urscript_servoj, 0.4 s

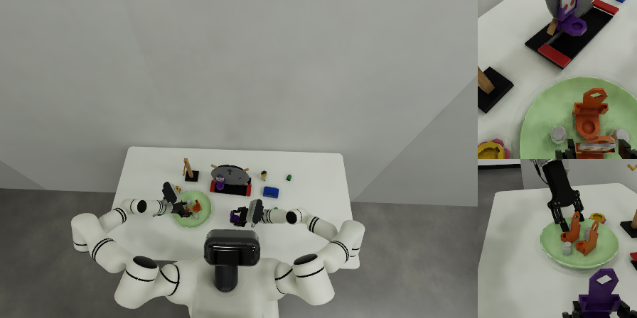R joints 28 84 -144 -90 97 24 -59, 298 -19 96, 20 74 -64, 97 -26 1, 45. L joints -33 -69 150 79 -107 -27 52, 353 214 65, 26 -43 -86, -86 -51 0, 53. Camera -86 -41 1330, 49 0 -87, -2 -100 -1
servoj([0.4876, 1.4677, -2.5181, -1.5755, 1.7006, 0.4115, -1.0352]) # right
rq_move(61) # right
servoj([-0.5845, -1.1990, 2.6182, 1.3852, -1.8752, -0.4753, 0.9085]) # left
rq_move(29) # left

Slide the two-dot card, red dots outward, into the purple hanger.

rq_move(255) # right
servoj([-0.5856, -1.1972, 2.6110, 1.3797, -1.8814, -0.4824, 0.9190]) # left
rq_move(26) # left
